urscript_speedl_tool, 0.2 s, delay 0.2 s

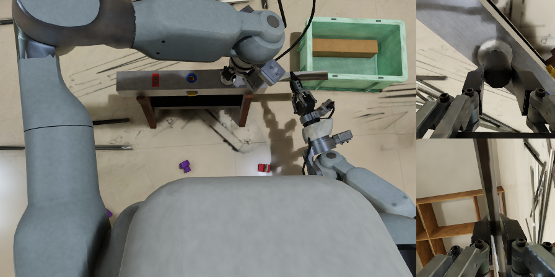R 247 923 339, -34 1 94, -8 100 -4, 11. L 59 874 324, -13 98 12, -69 0 -73, 27. Camera 1196, 0 99 16, 100 0 0

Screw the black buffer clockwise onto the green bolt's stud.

speedl(in_tool([0.002, 0.001, 0.000, 0.00, 0.00, 0.00]), a=5) # right
rq_move(255) # right
speedl(in_tool([0.003, 0.002, 0.003, 0.04, 0.02, 0.31]), a=5) # left
rq_move(255) # left
